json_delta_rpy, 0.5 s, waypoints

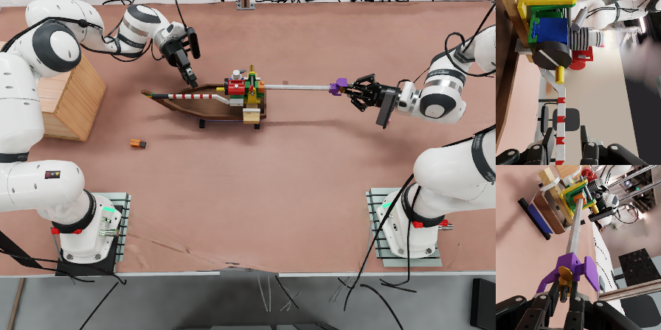R 407 -342 154, 44 87 -22, 49 -2 87, 18. L 422 182 188, -86 -50 2, 4 -1 100, 34. Camera -225 8 1027, 37 -1 -93, -2 -100 0

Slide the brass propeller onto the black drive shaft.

{"right": {"position": {"x": 0.1, "y": -0.2, "z": 0.2}, "rotation": {"roll": 0.1, "pitch": 0.1, "yaw": 0.0}, "grip": 0.00}, "left": {"position": {"x": 47.9, "y": -2.9, "z": 6.4}, "rotation": {"roll": 2.8, "pitch": 4.7, "yaw": 23.1}}}
